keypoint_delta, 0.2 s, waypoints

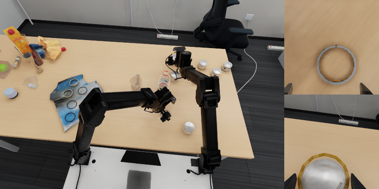R 234 808 821, -10 40 91, 99 0 12, 58. L 113 822 417, 35 91 23, 56 0 -83, 72. Camera 867, 1 84 54, 100 -1 0

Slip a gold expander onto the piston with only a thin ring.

R500506501512504500487504497 L475497504503499508486498507
